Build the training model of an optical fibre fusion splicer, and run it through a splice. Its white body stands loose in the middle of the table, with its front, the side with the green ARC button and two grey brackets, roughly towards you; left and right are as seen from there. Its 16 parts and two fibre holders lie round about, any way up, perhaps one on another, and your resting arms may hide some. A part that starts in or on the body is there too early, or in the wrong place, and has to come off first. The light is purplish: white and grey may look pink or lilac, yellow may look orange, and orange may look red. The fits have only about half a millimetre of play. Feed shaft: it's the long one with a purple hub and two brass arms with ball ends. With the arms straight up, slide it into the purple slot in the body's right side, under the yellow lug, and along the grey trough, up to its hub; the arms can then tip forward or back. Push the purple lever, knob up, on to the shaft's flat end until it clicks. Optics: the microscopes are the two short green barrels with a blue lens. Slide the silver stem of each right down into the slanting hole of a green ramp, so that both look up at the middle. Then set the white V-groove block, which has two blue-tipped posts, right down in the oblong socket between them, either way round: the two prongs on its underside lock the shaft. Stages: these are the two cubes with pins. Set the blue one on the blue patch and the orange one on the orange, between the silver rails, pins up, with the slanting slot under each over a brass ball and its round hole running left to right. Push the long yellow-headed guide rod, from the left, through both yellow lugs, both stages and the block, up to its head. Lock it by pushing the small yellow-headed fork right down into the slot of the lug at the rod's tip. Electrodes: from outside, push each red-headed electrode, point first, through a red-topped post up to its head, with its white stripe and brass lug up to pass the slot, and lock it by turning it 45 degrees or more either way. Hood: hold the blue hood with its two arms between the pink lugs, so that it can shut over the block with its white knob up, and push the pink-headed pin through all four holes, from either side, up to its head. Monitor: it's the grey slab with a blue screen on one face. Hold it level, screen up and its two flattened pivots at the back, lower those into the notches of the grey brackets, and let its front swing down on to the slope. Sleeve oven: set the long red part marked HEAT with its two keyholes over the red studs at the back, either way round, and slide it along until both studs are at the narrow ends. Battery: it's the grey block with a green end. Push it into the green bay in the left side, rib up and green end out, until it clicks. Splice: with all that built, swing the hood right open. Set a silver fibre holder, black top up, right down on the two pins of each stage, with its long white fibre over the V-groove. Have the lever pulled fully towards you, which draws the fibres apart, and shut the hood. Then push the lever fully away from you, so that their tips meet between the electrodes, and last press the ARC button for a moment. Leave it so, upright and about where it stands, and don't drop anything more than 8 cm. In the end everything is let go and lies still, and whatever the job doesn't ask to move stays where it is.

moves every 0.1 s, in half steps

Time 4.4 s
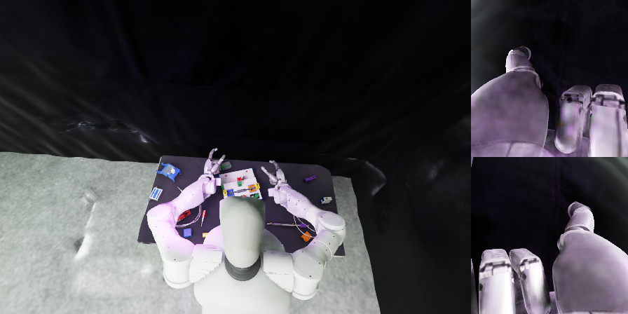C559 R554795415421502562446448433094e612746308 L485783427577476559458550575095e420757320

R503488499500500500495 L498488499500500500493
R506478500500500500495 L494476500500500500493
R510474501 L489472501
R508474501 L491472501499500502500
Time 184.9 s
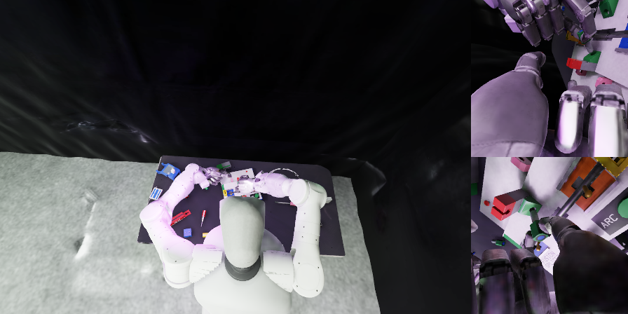C559 R517811387482586548598518503015e577706332 L498797398593520470499585552055e416752321

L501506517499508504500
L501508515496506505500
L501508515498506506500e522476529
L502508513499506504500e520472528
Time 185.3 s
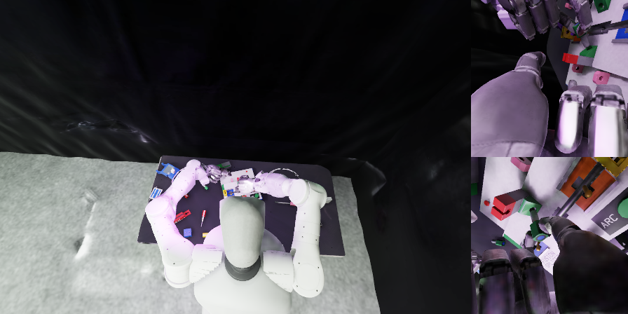C559 R517811387482586548598518503015e577706332 L498799401591522465498586550055e421749326

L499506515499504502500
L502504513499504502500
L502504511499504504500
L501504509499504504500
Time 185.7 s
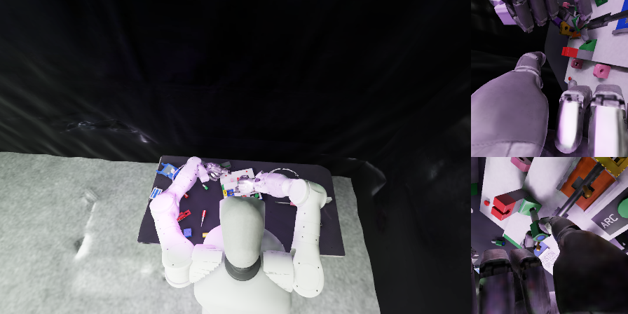C559 R517811387482586548598518503015e577706332 L498800404590523462498587550055e425748330

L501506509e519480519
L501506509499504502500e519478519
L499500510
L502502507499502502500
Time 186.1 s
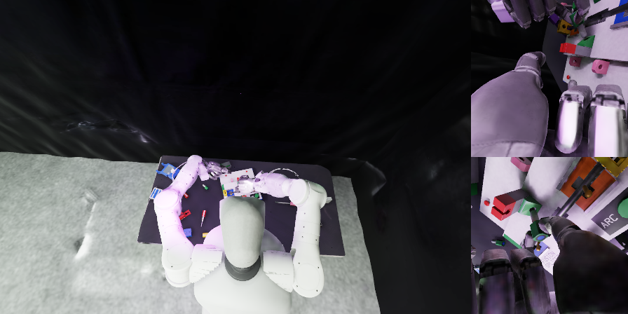C559 R517811387482586548598518503015e577706332 L497801406588525460498587549055e429745333

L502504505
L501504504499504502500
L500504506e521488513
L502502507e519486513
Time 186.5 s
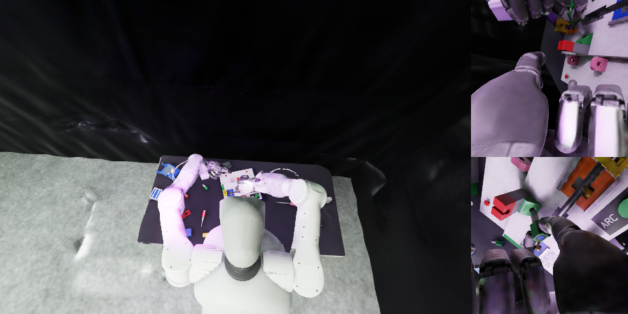C559 R517811387482586548598518503015e577706332 L497802407587525458498587549055e433744335

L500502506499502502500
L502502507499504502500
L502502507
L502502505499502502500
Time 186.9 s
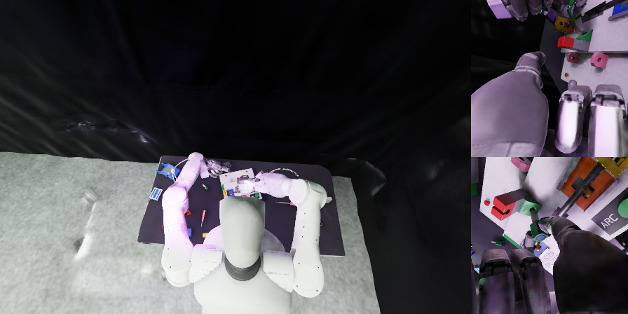C559 R517811387482586548598518503015e577706332 L497802408586526457498587549055e437743336

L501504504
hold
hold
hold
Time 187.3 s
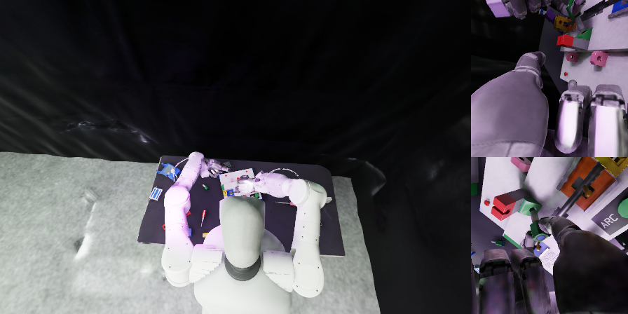C559 R517811387482586548598518503015e577706332 L497803409586526456498587548055e439744337

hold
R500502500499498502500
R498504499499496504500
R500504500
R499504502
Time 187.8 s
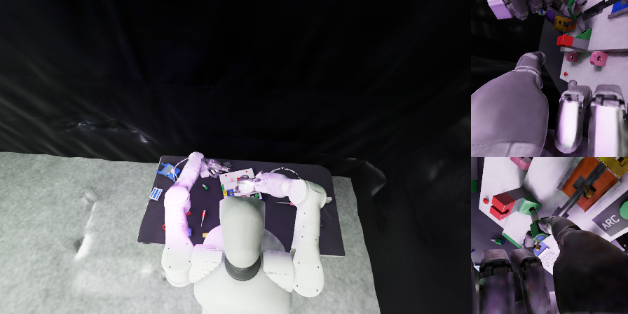C559 R517811387480586547598520505015e577708332 L497803409586526456498587548055e439744337

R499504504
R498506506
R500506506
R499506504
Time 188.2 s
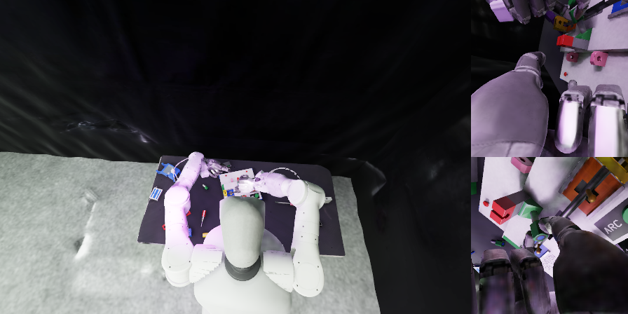C559 R517812389480586547598520505015e577709332 L497803409586526456498587548055e439744337

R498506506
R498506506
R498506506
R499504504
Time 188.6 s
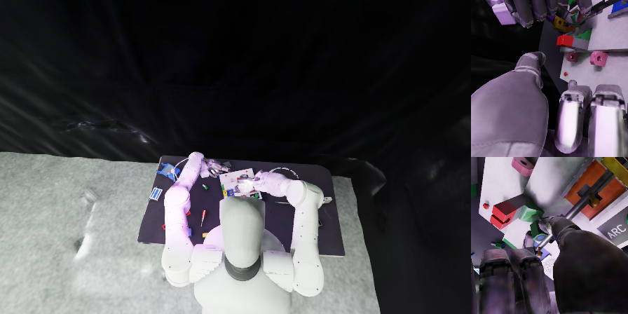C559 R516814390480586547598520505015e576711333 L497803409586526456498587548055e439744337

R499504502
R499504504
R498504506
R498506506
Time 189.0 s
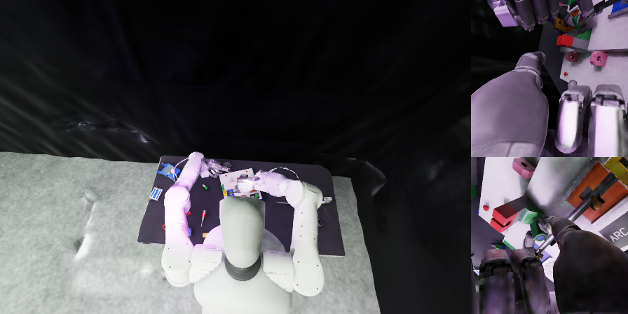C559 R516814391480586547598520505015e575712333 L497803409586526456498587548055e439744337

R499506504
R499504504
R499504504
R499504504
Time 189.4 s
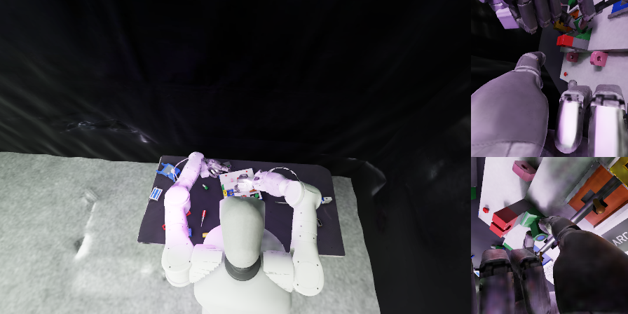C559 R516816392480586547598520505015e575714333 L497803409586526456498587548055e439744337

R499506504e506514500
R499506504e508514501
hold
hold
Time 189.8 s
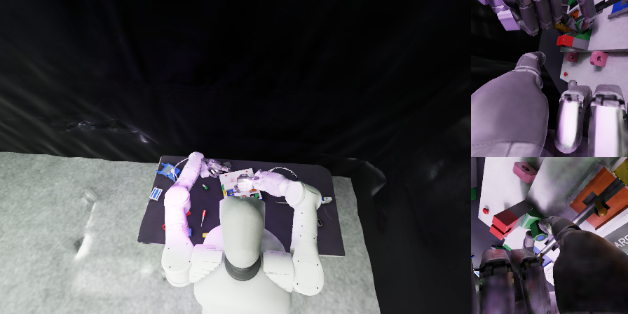C559 R516816392480586547598520505014e576715333 L497803409586526456498587548055e439744337

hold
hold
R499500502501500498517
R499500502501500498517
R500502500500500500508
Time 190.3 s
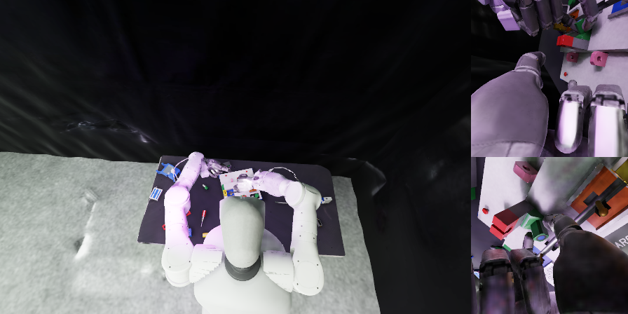C559 R515816392480586547598520506025e575715333 L497803409586526456498587548055e439744337

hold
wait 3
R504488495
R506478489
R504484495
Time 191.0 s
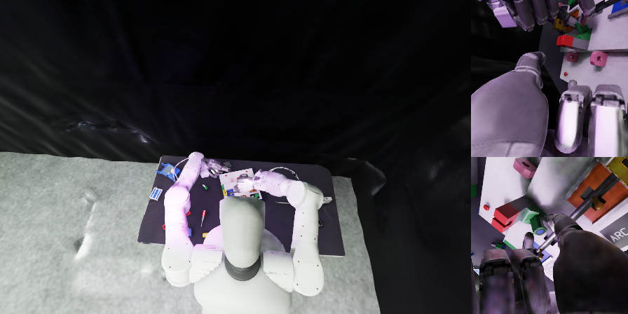C559 R516814391480586547598520506026e577712333 L497803409586526456498587548055e439744337

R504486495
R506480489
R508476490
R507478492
